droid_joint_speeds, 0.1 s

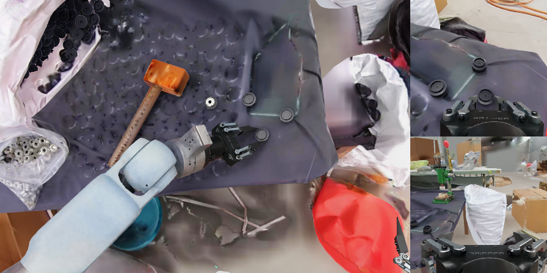R joints -97 80 33 129 10 -13 -5, 424 -197 127, 96 16 -23, 16 -99 -3, 103. L joints -15 -43 72 -79 -61 19 25, 578 114 6, 30 -57 -77, -89 -47 0, 32. Camera 448 -3 859, 14 27 -95, 3 -96 -27

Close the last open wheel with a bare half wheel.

[0.00, 0.00, 0.00, 0.00, 0.00, 0.00, 0.00, 0.00, -0.11, 0.17, -0.03, 0.06, -0.04, 0.07, 0.11, 0.73]
